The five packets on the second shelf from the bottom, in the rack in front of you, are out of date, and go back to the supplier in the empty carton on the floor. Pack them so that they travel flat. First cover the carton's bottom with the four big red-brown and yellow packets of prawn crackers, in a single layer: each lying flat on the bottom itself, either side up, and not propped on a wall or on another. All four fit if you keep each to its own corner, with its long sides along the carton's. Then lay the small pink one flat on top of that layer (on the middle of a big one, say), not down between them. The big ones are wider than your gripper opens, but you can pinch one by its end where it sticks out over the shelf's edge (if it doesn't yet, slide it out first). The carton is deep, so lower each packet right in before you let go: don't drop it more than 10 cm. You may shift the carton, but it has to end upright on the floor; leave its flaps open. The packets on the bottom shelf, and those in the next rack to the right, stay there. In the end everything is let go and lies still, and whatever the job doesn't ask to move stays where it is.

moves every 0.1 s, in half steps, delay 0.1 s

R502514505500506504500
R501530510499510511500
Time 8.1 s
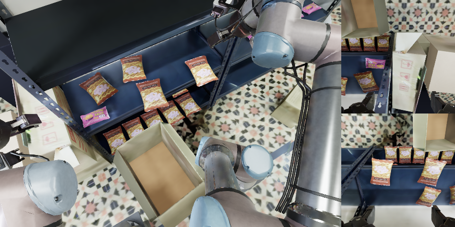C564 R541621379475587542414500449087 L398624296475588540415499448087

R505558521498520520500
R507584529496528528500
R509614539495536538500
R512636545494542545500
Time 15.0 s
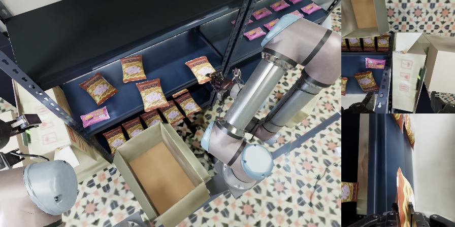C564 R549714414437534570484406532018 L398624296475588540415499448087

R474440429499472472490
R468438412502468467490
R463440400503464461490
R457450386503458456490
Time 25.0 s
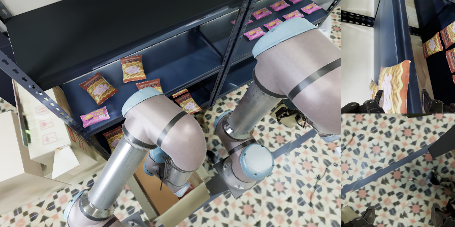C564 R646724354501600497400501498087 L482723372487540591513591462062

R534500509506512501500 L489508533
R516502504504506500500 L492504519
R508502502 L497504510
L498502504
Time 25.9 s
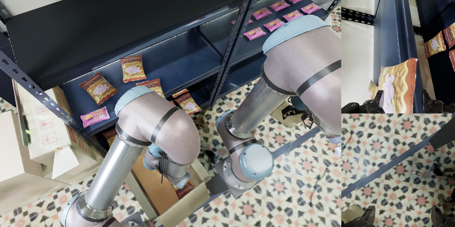C564 R652723355500600502400500505087 L481724377488540591513591461062

L500498500500500500460
L500498500500500500460
hold
L500498500500500500460
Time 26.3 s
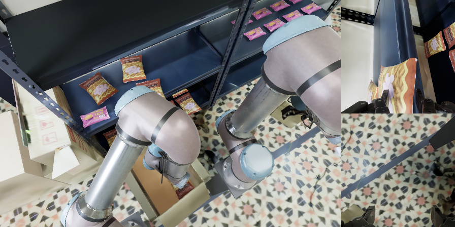C564 R652724355500600502400500505087 L481724377488540591513591461037

L500498500500500500471
L500498500500500500476
L500498500500500500477
L504482493500500500477
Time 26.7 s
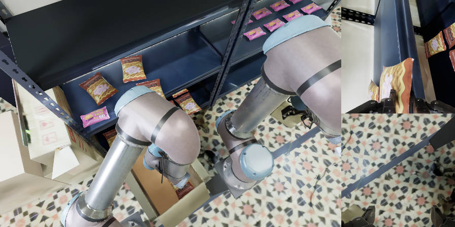C564 R652724355500600502400500505087 L481724377488540591513591462023

L505466487
L507450479
L512440474500502500479
L509452480500502500481
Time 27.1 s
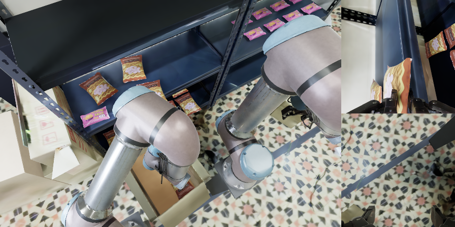C564 R652724355500600501400500505087 L481721376487540591513591462018

L508464486500502500483
L505478491500500500483
L503488495500500500483
L503494499
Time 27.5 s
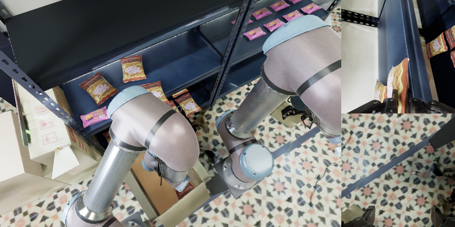C564 R652723355500600501400500505087 L482716374488540591513591461016

L503496499
hold
hold
hold
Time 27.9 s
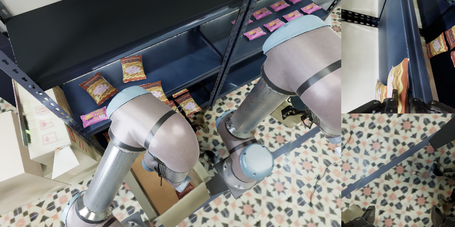C564 R652723355500600501400500505087 L482715374488540591513591461016

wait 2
L510484469499498502490
L521466436495496504490
L534454387488496505490
L545444345480496503490
L546464318469500495490
L543484303459504487490
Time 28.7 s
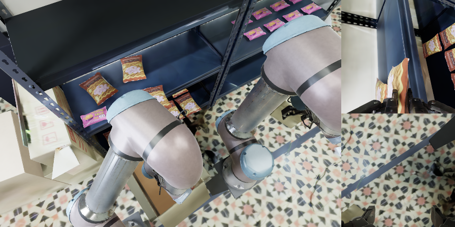C564 R652723355500600501400500505087 L486710362486544589513590457016

L525532311446504478490
L507574322434502471490
L485624347423496465490
L469658367413490462490
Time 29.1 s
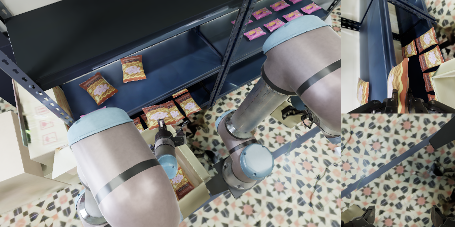C564 R652723355500600502400500505087 L491712340492562578518578440016

L456690397412484461490
L448710420412480461490
L448728449421476462490
L449740472430474465490
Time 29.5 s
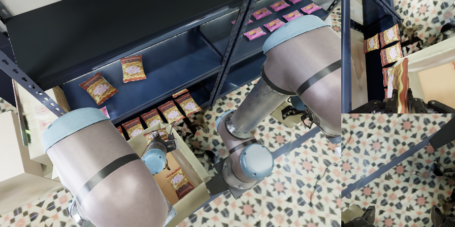C564 R652723355500600502400500505087 L486733327500586551532548418016

L458750498445474471490
L462756516458474477490
L470760534473476488490
L477762547485476494490
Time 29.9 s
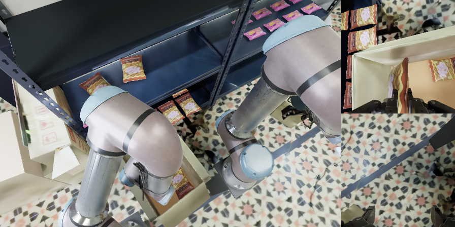C564 R652723355500600502400500505087 L481762326507596528545522414016

L486758556496478503490
L491754563505480507490
L497740564510484510490
L500728564514486512490
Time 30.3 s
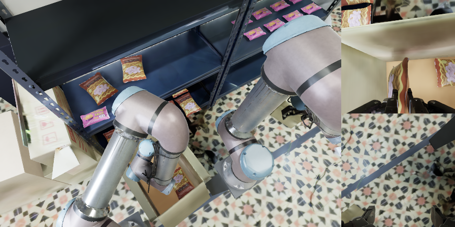C564 R652723355500600502400500505087 L480793333505597525553519417016

L507706554513490509490
L511690547511494508490
L511660535508496507490
L511636526505498503490
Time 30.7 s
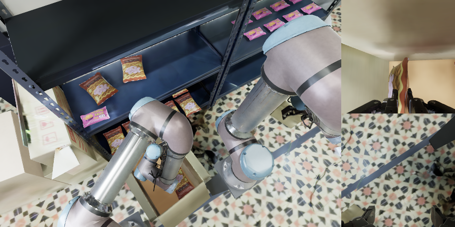C564 R652723355500600502400500505087 L480818340500595531556525421016

L508602518
L505576512
L503548506500500500540
L501530503500500500540
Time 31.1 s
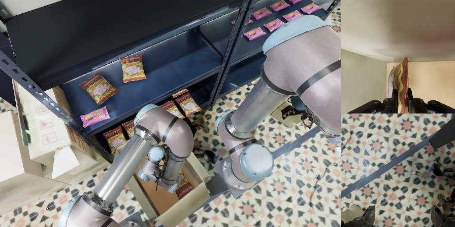C564 R652723355500600502400500505087 L482831343499595532556527422016

L500516500499500502540
L498510499499500502540
L498506499499500502533
L499504497500500500517
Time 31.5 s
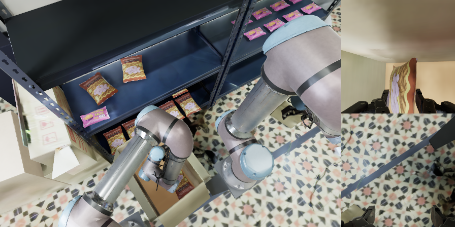C564 R652723355500600502400500505087 L482834344499595532556528422050

L499504497500500500506
L499502497500500500506
hold
hold
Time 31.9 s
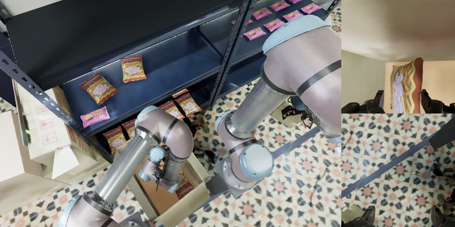C564 R652723355500600502400500505087 L482834343498595532556528422062

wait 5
L505504496496500498525
L508510489495500497525
L520522476490500493525
L526530469487500491525
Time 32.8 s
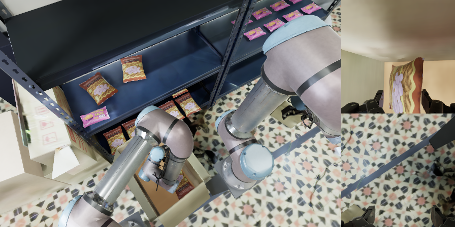C564 R652723355500600502400500505087 L482835343499595531556527422071

L532540458484500487508
L537544452481500485500
L538546450481500485500
L539546448478500486500
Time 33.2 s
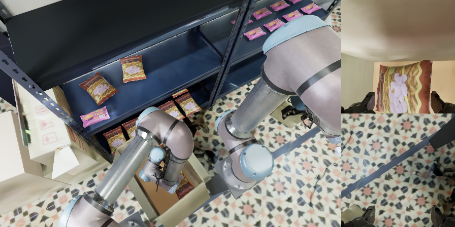C564 R652723355500600502400500505087 L486839338503597526557519420087

L534540455482500488500
L531536460483500489500
L521526473489500492500
L514516483494500494500
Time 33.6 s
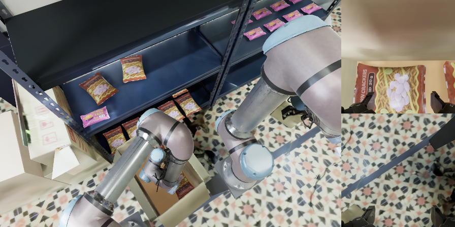C564 R652723355500600502400500505087 L490843333509598518558510419087

L507510490
L503506495
L502504496
hold
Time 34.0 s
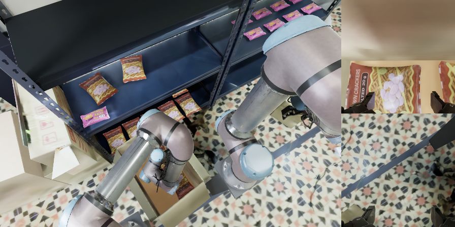C564 R652723355500600502400500505087 L491845331510598516558507419087

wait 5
L480478487488496509500
L458456473477494517500
L436418463472496523500
L418386458468500526500
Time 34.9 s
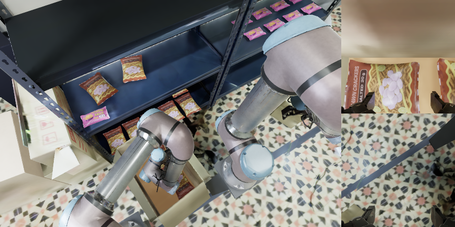C564 R652723355500600502400500505087 L489844330508599512559506419087

L413352460472512526500
L414328465475524525500
L421302478483538523500
L428286491489548521500
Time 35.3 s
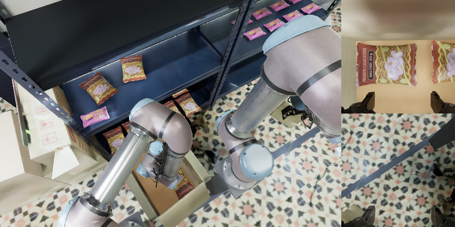C564 R652723355500600502400500505087 L480828325497600500555502417087

L437270507496558520500
L444260520500566521500
L452252538507570520500
L457248550512574520500
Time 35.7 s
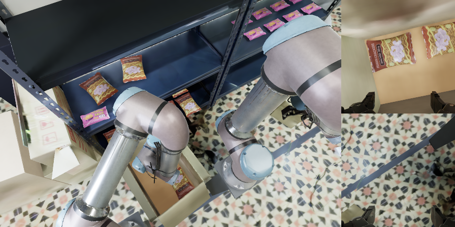C564 R652723355500600502400500505087 L473801326488599499535503406087

L463246569516578520493
L468246580523580521493
L472250598526580523486
L476254612530580525486
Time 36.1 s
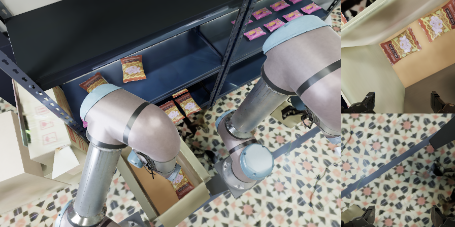C564 R652723355500600502400500505087 L468771334482598511504511401083

L475262630532580529486
L474270645533578531487
L468286665534576534486
L461298681532574538487
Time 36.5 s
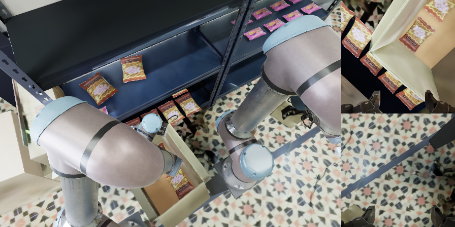C564 R652723355500600502400500505087 L466743349478593530469522408070

L453320700531570539486
L449338713529568543487
L442364725528566545486
L437384734525566546487
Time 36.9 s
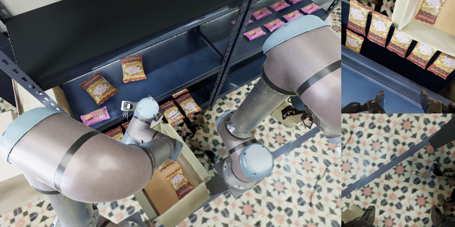C564 R652723355500600502400500505087 L461721372476584549439526425056

L434412735520566547487
L434430737518564546487
L437452727513562543493
L439468719508560541494
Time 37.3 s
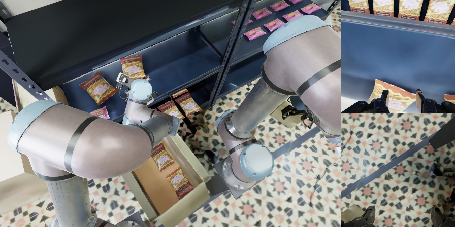C564 R652723355500600502400500505087 L455710400477575563417519447043

L444488697502556535500
L449504679497550530500
L456530649495540522500
L463552623493528517500
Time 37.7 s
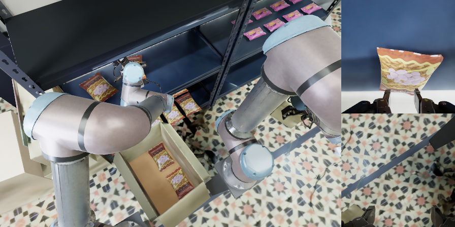C564 R652723355500600502400500505087 L449707425482570569405506469040

L472566590494518511500
L479574564497510505500
L485568540498506504500
L489558524
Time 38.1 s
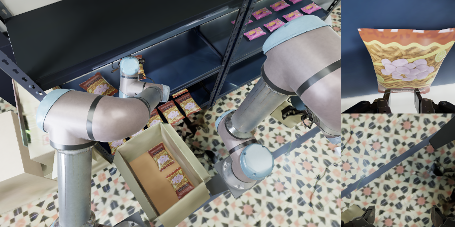C564 R652723355500600502400500505087 L445714437485571569403501478040

L493540512
L494524506
L496512503
L495506502
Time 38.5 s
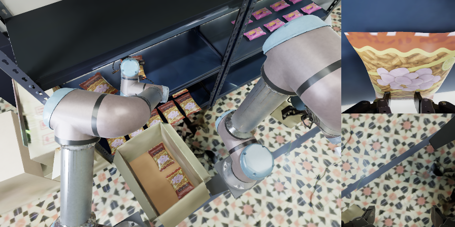C564 R652723355500600502400500505087 L445720439485571569402500479040

L496504500
L496504500
L496504498
L496504498
L496506498
L496508498
L506508485
L517508473
L535508448
L553508426
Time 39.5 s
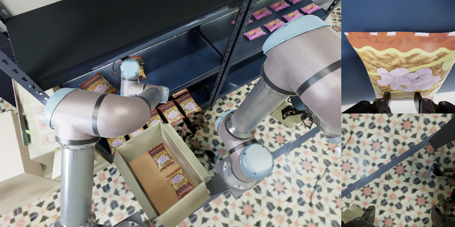C564 R652723355500600502400500505087 L445720439485570570402500479040

L569508406498502499500
L579508391
L587508381498504499500
L591508374
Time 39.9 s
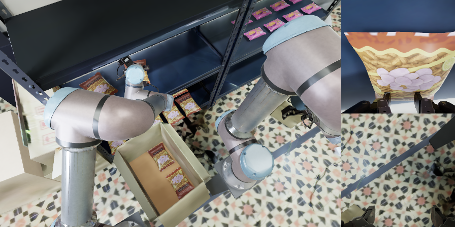C564 R652723355500600502400500505087 L452720429485570570402500479040

L593508370497504501500
L594508369
L590508376497504501500
L585506380
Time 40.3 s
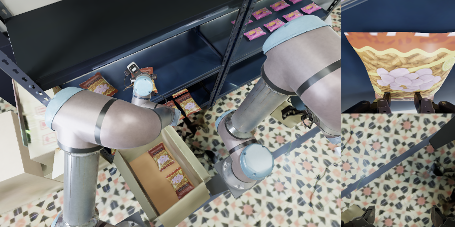C564 R652723355500600502400500505087 L463720415486570570402500480040

L574506397497504501500
L562506411
L543506437
L527506458
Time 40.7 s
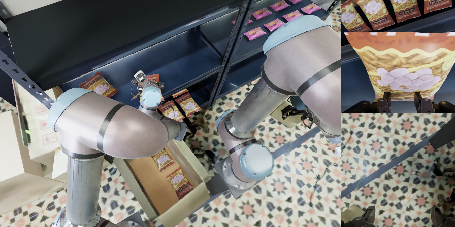C564 R652723355500600502400500505087 L472720403487570570402500481040

L515492472
L509476480
L508458477497502505500
L509442471498502508500
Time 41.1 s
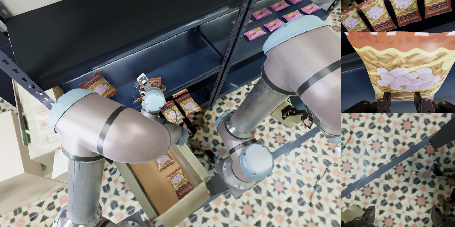C564 R652723355500600502400500505087 L475720399487571569402500482040

L513434464499506527500
L518436458499508545500
L524444452498512567500
L529450445497516585500
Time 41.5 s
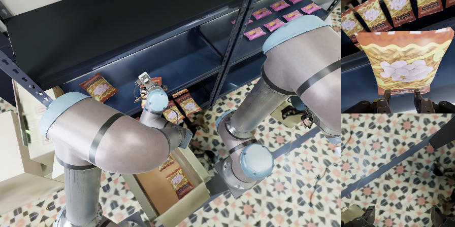C564 R652723355500600502400500505087 L476713395482570569402491484040

L531458437497520598500
L534464432496524609500
L534474425495530615506
L532480420494534617506
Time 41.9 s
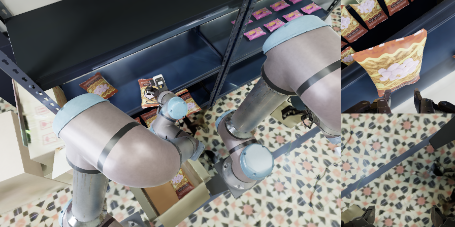C564 R652723355500600502400500505087 L480708388462560570412454491040

L526496414490538615512
L521508411486542611512
L510524414480542600511
L501540419473542592511
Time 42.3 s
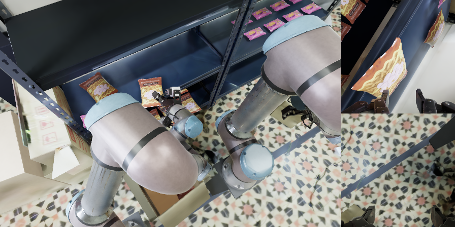C564 R652723355500600502400500505087 L483708378449541575442418506049

L488558434469540579510
L479570450463538569510
L473574479464532553505
L470574502466528543505
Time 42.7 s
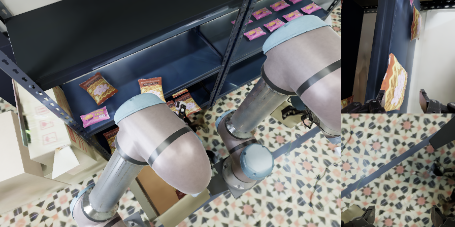C564 R652723355500600502400500505087 L482714370449533580476406524059

L470562534476518528500
L472548560484512517500
L478532566493506510500
L483518566497504505500
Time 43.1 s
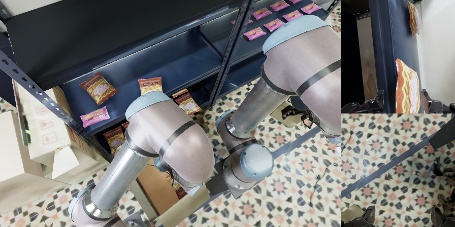C564 R652723355500600502400500505087 L479722373452536580491407536062

L488510548
L492504532
L493502517
L495500509
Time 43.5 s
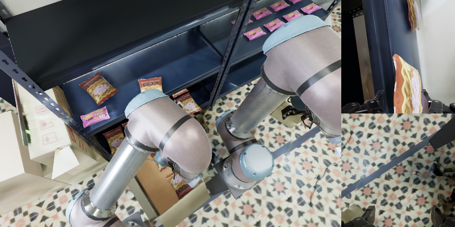C564 R652723355500600502400500505087 L478724379452535580494407537062

L495500504
L497498501
hold
hold
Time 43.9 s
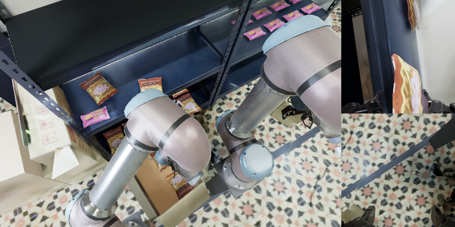C564 R652723355500600502400500505087 L477724380452535581494407537062

hold
L495500497500500500460
L489502499500500500460
L489502499500500500460
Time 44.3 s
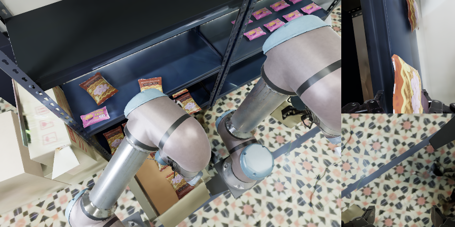C564 R652723355500600502400500505087 L477724380452535580494407537061

L491502500
L494502499500500500460
L496504498500500500471
L498504499498500499478
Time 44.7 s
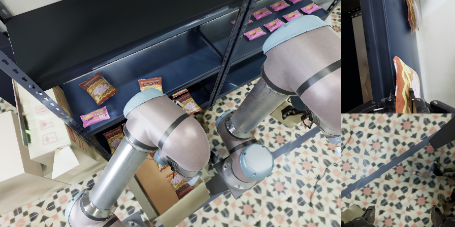C564 R652723355500600502400500505087 L476724380452535581494407537022

L500502500498500499478
L501486494498500499479
L503470486
L504452480
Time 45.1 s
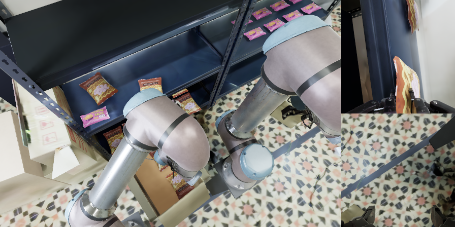C564 R652723355500600502400500505087 L476724379452536580493407537021

L507438474
L509450480500502500481
L506464485500502500483
L505476491502502501484
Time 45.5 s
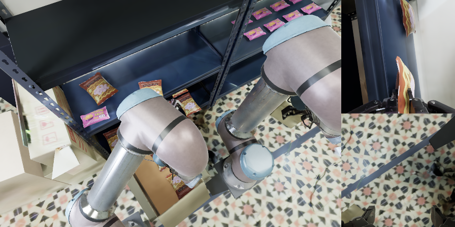C564 R652723355500600502400500505087 L476718377452536580493408538016

L505486496502500501484
L503492499
L504494500
L504496502
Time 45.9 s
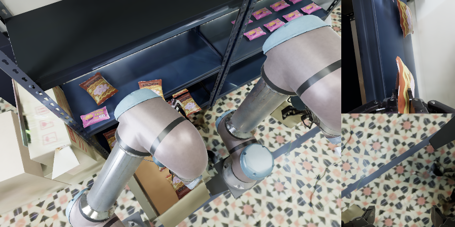C564 R652723355500600502400500505087 L476716376452536580494407537016

hold
hold
hold
hold
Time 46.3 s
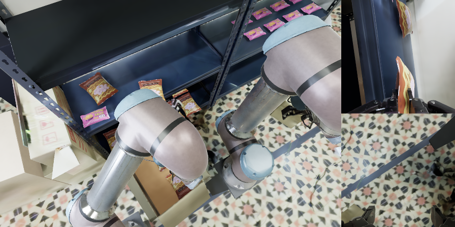C564 R652723355500600502400500505087 L477716376452535581494407537016

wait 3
L508490481503504499490
L520478463505506498490
L535462430507512495490
L549450406507518490490
L557448378501524485490
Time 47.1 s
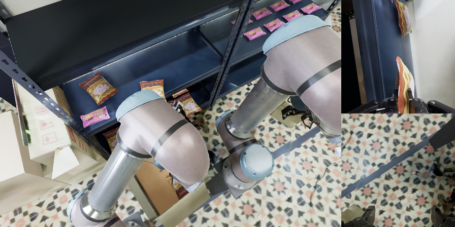C564 R652723355500600502400500505087 L479714372455534582494407535016

L562450361494530481490
L557466349483534477490
L550484340474536472490
L532516344462532470490
